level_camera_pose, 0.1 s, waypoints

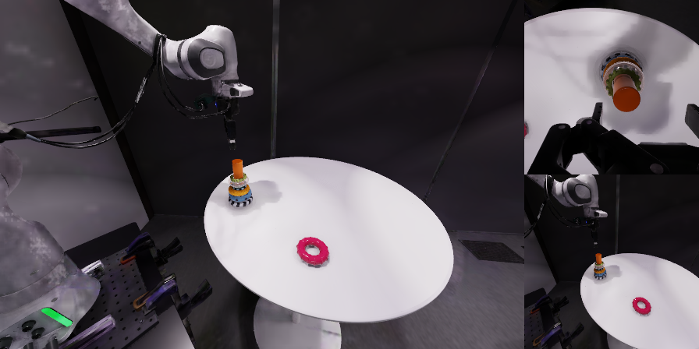R -119 236 661, 0 100 0, -24 0 97, 88. Camera 490, -1 48 88, 100 2 0
R470559415500600500476500597088

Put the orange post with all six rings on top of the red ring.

R475572413499600500476500597088
